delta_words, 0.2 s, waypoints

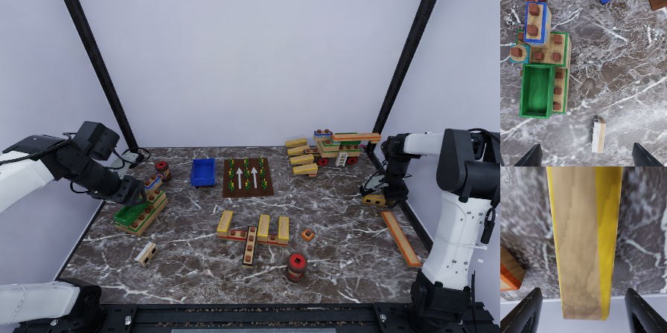R 492 633 554, 17 99 -3, 15 0 99, 63. L -328 461 419, 11 91 40, 97 0 -26, 72. Camera 660, -1 65 76, 100 1 0

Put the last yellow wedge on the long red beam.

R right 1 down 2 away 2 tipaway 0 open 1 L away 1 tipaway 0 close 1
